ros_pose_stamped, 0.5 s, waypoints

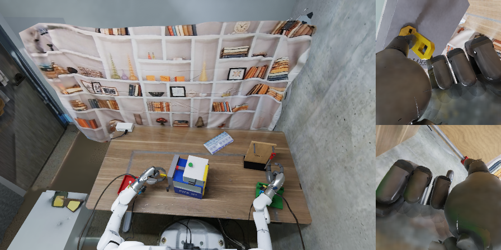R 587 -510 187, 99 11 -9, -11 99 1, 26, tips -54 -138 237, -51 -172 236, -21 -135 138, -1 -137 134, 13 -143 127. L 494 189 163, -2 -94 -34, 100 -4 6, 7, tips -56 157 213, -58 173 213, -33 154 123, -15 157 118, 1 164 112. Camera -62 9 1343, 64 3 -77, 4 -100 -1
right_pose: {position: {x: 0.5875, y: -0.5104, z: 0.1865}, orientation: {x: -0.037, y: 0.736, z: 0.041, w: 0.674}}
right_gripper: {position: 0.0258}
right_thumb: {thumb_x: -0.0537, thumb_y: -0.1385, thumb_z: 0.2371}
right_index: {index_x: -0.0511, index_y: -0.1723, index_z: 0.2361}
right_middle: {middle_x: -0.0207, middle_y: -0.1350, middle_z: 0.1382}
right_ring: {ring_x: -0.0007, ring_y: -0.1367, ring_z: 0.1337}
right_little: {little_x: 0.0134, little_y: -0.1428, little_z: 0.1271}
left_pose: {position: {x: 0.4939, y: 0.1886, z: 0.1625}, orientation: {x: 0.603, y: 0.552, z: -0.398, w: 0.417}}
left_gripper: {position: 0.0069}
left_thumb: {thumb_x: -0.0565, thumb_y: 0.1575, thumb_z: 0.2127}
left_index: {index_x: -0.0581, index_y: 0.1733, index_z: 0.2132}
left_middle: {middle_x: -0.0327, middle_y: 0.1540, middle_z: 0.1234}
left_ring: {ring_x: -0.0146, ring_y: 0.1573, ring_z: 0.1176}
left_little: {little_x: 0.0011, little_y: 0.1638, little_z: 0.1124}

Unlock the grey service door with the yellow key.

right_pose: {position: {x: 0.5874, y: -0.5104, z: 0.1863}, orientation: {x: -0.038, y: 0.736, z: 0.040, w: 0.674}}
right_gripper: {position: 0.0276}
right_thumb: {thumb_x: -0.0536, thumb_y: -0.1387, thumb_z: 0.2370}
right_index: {index_x: -0.0509, index_y: -0.1719, index_z: 0.2360}
left_pose: {position: {x: 0.4932, y: 0.1858, z: 0.1626}, orientation: {x: 0.602, y: 0.552, z: -0.399, w: 0.417}}
left_gripper: {position: 0.0000}
left_thumb: {thumb_x: -0.0565, thumb_y: 0.1571, thumb_z: 0.2128}
